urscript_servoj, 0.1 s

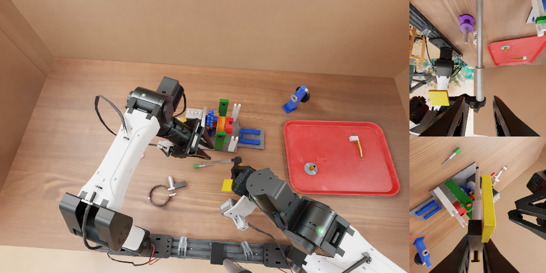R joints 56 59 61 -45 16 -108, 204 -26 269, 62 43 -65, 14 76 64, 14. L joints -16 96 94 -88 49 -93, 252 53 267, -19 -74 -64, 97 -23 -2, 31. Camera 36 57 868, 40 1 -92, 7 -100 2
servoj([0.9852, 1.0335, 1.0726, -0.7878, 0.2788, -1.8918]) # right
rq_move(218) # right
servoj([-0.2776, 1.6674, 1.6458, -1.5346, 0.8584, -1.6211]) # left
rq_move(172) # left

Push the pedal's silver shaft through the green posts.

rq_move(255) # right
servoj([-0.2709, 1.6749, 1.6605, -1.5410, 0.8615, -1.6057]) # left
rq_move(170) # left
